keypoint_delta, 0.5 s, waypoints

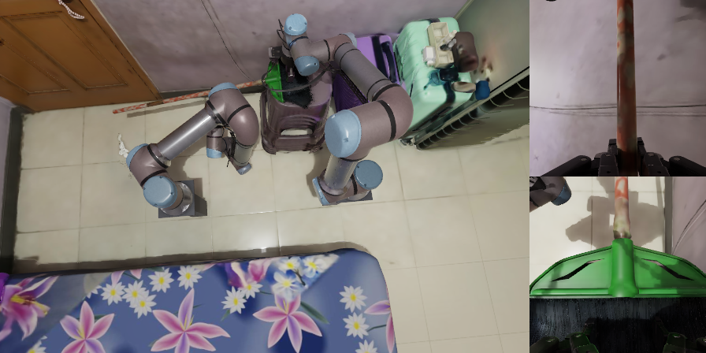R 102 1178 704, -1 100 1, -8 -1 100, 61. L -236 1277 676, 5 -44 90, 15 89 43, 21. Camera 1824, 0 98 20, 100 0 0

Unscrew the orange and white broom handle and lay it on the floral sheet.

R501503500499499502500500493 L480435487523629497526664541
